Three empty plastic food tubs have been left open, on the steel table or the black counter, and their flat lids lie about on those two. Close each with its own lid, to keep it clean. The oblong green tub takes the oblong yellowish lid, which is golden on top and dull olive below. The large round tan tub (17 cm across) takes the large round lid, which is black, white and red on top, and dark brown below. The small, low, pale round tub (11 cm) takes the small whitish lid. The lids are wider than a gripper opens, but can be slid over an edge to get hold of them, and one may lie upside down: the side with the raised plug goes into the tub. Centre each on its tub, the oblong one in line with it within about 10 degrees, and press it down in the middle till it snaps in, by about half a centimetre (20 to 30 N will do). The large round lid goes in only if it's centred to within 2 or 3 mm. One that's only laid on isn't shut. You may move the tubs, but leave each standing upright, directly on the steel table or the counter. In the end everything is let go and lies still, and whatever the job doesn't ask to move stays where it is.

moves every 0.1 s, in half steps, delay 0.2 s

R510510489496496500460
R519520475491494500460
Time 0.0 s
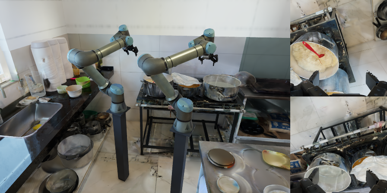C527 R630625637522588542411500546088 L468627723521588543410500544087

R543544442483486501460
R556562418477480502460
R567576395473472504460
R565578389474468506460
R565576380477466507466
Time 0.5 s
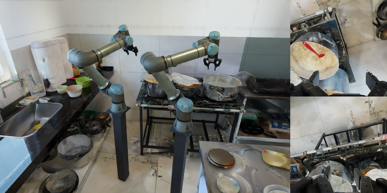C527 R639634624517593533407505535034 L468627723521588543410500544087

R562574380479466508482
R561572378479466508492
R560572380480464509500
R562572380482464509500
R561570378484464508500
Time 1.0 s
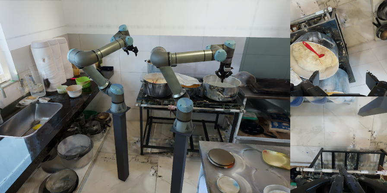C527 R653651597505598519400503508000 L468627723521588543410500544087

R561570378484464508500
R561568376484464508500
R561570376485464510500
R561568376485464510500
R559568377485464511500
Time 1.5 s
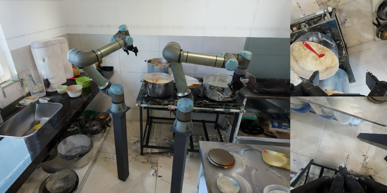C527 R667667570495600506402496480000 L468627723521588543410500544087

R559566377487464510500
R558566375487464510500
R558568375489462510500
R559566372489462510500
R559566372490462511500
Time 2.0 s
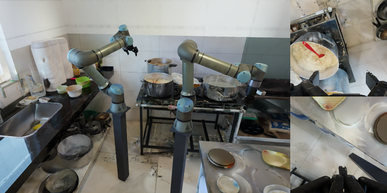C527 R680682542487599492413485453000 L468627723521588543410500544087

R559564372487462510500
R560564374489462510500
R562562373489462510500
R563562372489462510500
R562562373487462510500
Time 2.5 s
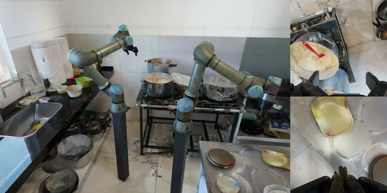C527 R694697513483596480432474432000 L468627723521588543410500544087

R560564374487462510500
R557564378487462510500
R554562381487464510500
R539548410491474509500
R527534436493482508500
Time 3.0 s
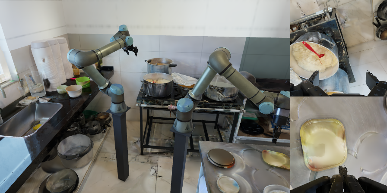C527 R707711485484592465457461418000 L468627723521588543410500544087

R510516471497492504500
R505508487
hold
hold
hold
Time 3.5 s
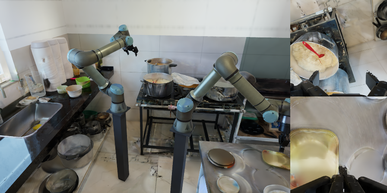C527 R711715478484591461465458416001 L468627723521588543410500544087

R498514486
R494526474
R486560442
R480582425
R481596432
R487588455
R493572481
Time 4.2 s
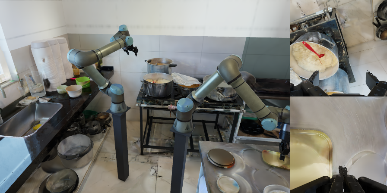C527 R708728466484591461465458416000 L468627723521588543410500544087

R495558489
R505532515
R514516533
R524502560
R526502568
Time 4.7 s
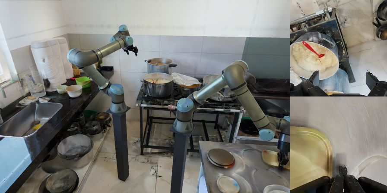C527 R708739465484591461465458416000 L468627723521588543410500544087

R529500575
R530498572
R531498574
R533496573
R528496564
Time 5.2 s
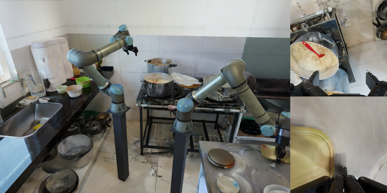C527 R714739481484591461465458416000 L468627723521588543410500544087

R524496555
R512478530
R505458511
R506438513492498502500
R513432527486498504500
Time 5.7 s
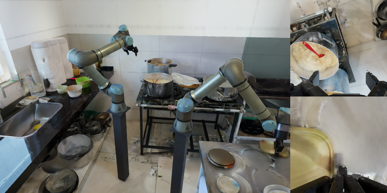C527 R718736491484591461465458416000 L468627723521588543410500544087

R530452572470498512540
R542472602459498515540
R552492633448496520540
R553494639448496520535
R555494638448498520522
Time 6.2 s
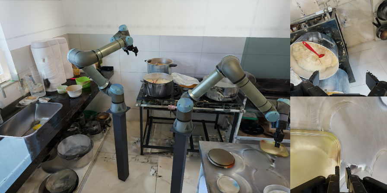C527 R725727507477577441471436428027 L468627723521588543410500544087

R553496634450498520508
R540496598460498514500
R527498571474498510500
R510500531488498503500
R505502515
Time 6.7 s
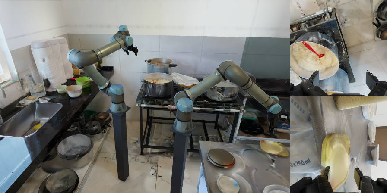C527 R735725533470549418483413454049 L468627723521588543410500544087

hold
hold
hold
R499510498487500506500
R498522496474500510500
R500540496459500515500
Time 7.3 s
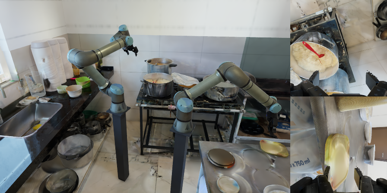C527 R735726535470546417484411457049 L468627723521588543410500544087

R498548496453500518500
R497548495455500517500
R497544493459500515500
R490536478468500511500
R486532467474498510500
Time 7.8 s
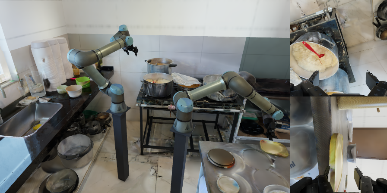C527 R735735533465512407496401489049 L468627723521588543410500544087

R480518454487500506460
R484510452495500503460
R488502470500500500460
R496498486499500498469
R500498500499500498485
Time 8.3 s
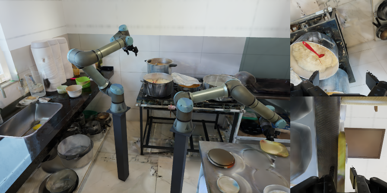C527 R732739525466500406501400500016 L468627723521588543410500544087

R500500500500500500488
R500504500500500500488
R500504500500500500488
hold
hold
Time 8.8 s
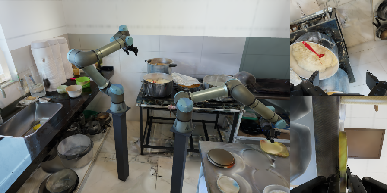C527 R732738525466500406500400500013 L468627723521588543410500544087

hold
R495482498501502502490 L503502496498504501500
R492462497 L506506490497506504500
R461440483503516507490 L514514478494514507500
R433432470507528510490 L518518469491520509500
R390432459512546516490 L524524453488530512500
R373434461514552520490 L530530442485536514500
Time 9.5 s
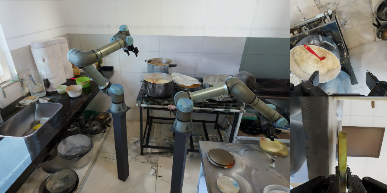C527 R726731523458500409504400498012 L470629720521590539414498551087

R358438463516558519490 L535534430483542515461
R358440468518558518490 L534534428481542516461
R354444472518558516490 L533534425478542515461
R353446475518560516490 L534536422478542515478
R350452478515560513490 L535536419476542514494
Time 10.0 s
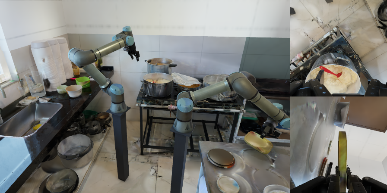C527 R695717515424501435515403481012 L477636705519596520433498574055

R352454477513562514490 L536534418475542512500
R350456478510560513490 L535534419475542512500
R351458476509562514490 L535534419475540512500
R349458476505560515490 L535534419475540512500
R353458475503560516490 L535534419475540512500
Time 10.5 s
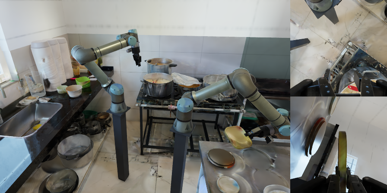C527 R661708510403496478512407465012 L485644686512599496461509591048

R352456477502560519490 L534532422475542512500
R354456477501560520490 L533532425476542514500
R355456478501560520490 L528532429476542514500
R355456478501558520490 L527530432477542513500
R353456484502558519490 L525530435479544512500
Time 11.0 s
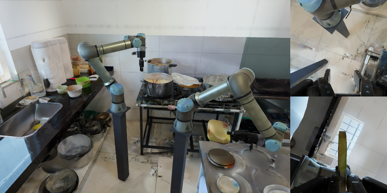C527 R627698505405481524508409458012 L492651669497597475489525596048

R354458486503558521490 L525528437479544512500
R353458493504560518490 L522526439479544512500
R353460494505560515490 L523526441479544512500
R351462504505562511490 L521526441478544510500
R352466511504562509490 L521526441478544510500
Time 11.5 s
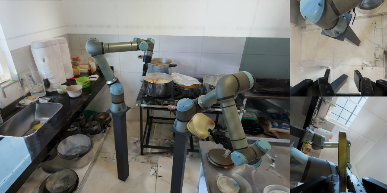C527 R594689502429467563500411454012 L497658655476590464518541589048

R351470522501564506490 L520526440478544510500
R354474528500564504490 L521526437478542510500
R354480538496566502490 L525528431477542511500
R358486546496566500490 L526528425475540512500
R361492557490566502490 L528528418473536513500
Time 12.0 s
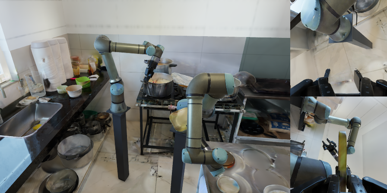C527 R561683507470463588481412457012 L502663641457581460542557571048

R362496564488566503490 L527526416475530512500
R366502573485564510490 L526524415477522511500
R371506577485562510490 L526522415478518510500
R375510586484558517490 L525522413478512510500
R377512590484556518490 L524520411481510511500
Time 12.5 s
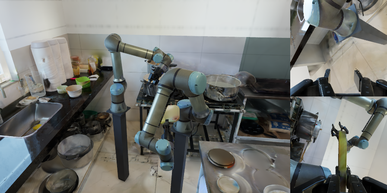C527 R530683522519472594467408479012 L507669622440568457549573548048

R382514596487552524490 L522520412482506513500
R385516599491550527490 L521518410484504512500
R392518609494546529490 L522518412484500512500
R398518611497544530490 L520518413485500511500
R409516616500540529490 L517516423487498510500
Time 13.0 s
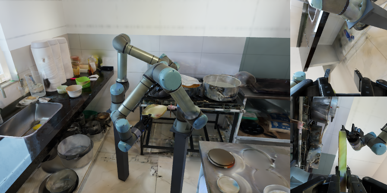C527 R504686543559487580480402499012 L512674602433555451544583534048

R417514615503538530490 L513514434491498509500
R442510592504528522490 L508508456494498505500
R460508565503520516490 L504506471
R483504530503508505490 L503502488
R492502515 L501502493
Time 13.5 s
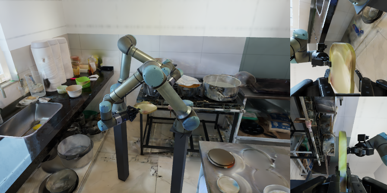C527 R488689565578500562499400500012 L515676589430548447538588529048

hold
hold
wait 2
L499512498491500513500
L497524499483500524500
L496548497466500545500
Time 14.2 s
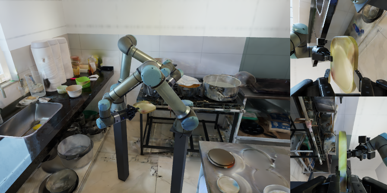C527 R487689567579500561500400500012 L515676588430547447538588528048

L493562494459500557500
L482560484461500552500
L468542475473500537500
L461518470487500515460
L461508470494500507460
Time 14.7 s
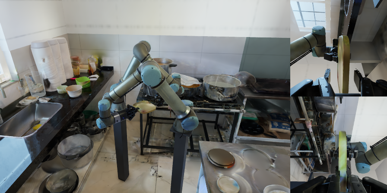C527 R487689567579500561500400500012 L512688586420504440503600502048

L476500483500500500460
L489500492500500500469
L500500500500500500485
L500500500499500498488
L500500500499500498488
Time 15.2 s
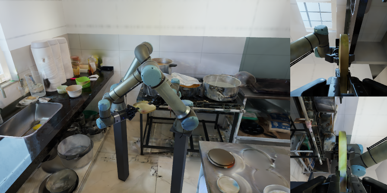C527 R487689567579500561500400500012 L507689582420500440500600501013

L500500500500500500488
hold
hold
R499500498500500500540
R499500498500500500540
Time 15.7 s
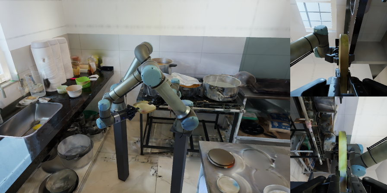C527 R487689567579500561500400500012 L507689582420500440500600500013

R485500487500500500540
R472500478500500500529
R466502456499500503516 L513498514
R473504444500500504500 L526496527
R513508421498502510500 L525482566500498496490
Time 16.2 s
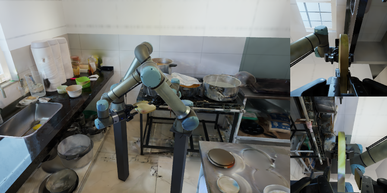C527 R483689564579501561501400500053 L507689582420500440500600500013

R550510410498504514500 L513470593499496494490
R586514397497504521500 L492456623500494491490
R596516395498504523500 L483450632500492491490
R605520395496504524500 L469450639502492490490
R607520398495506522500 L464452639502492490490
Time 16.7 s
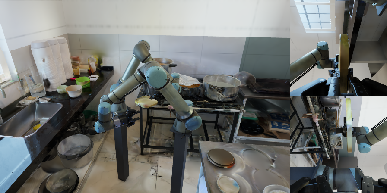C527 R493691543580511559513401501053 L509682603422504437504600500013

R610522401493504523500 L454456637502492490490
R612524405493506523500 L450458637502492490490
R615526407492506526500 L445464635502492490490
R614528410492506526500 L440466635502492490490
R614528410491506527500 L437470632502490490490
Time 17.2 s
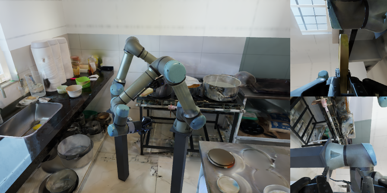C527 R518696521579529554531405505053 L500672635427510433511599502013

R615528412491506527500 L434470631503490492490
R617528411491508527460 L429474629503490492490
R617528411491506527460 L426476628503492492490
R617528411491508527460 L419480627503492492490
R617526411488506526464 L417482624502492495490
